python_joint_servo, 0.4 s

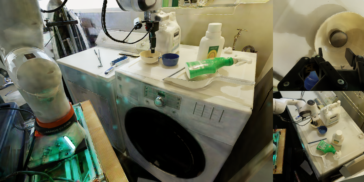R joints 16 9 2 -114 3 129 45, 579 202 178, 6 8 -99, 49 87 10, 51. Camera 100 -475 441, 37 73 -57, 87 -49 -7
arm.servo_j([0.279, 0.164, 0.036, -1.987, 0.061, 2.259, 0.780])
arm.gripper.move(0.051)

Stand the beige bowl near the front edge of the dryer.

arm.servo_j([0.221, 0.041, 0.037, -2.193, 0.260, 2.420, 0.579])
arm.gripper.move(0.045)
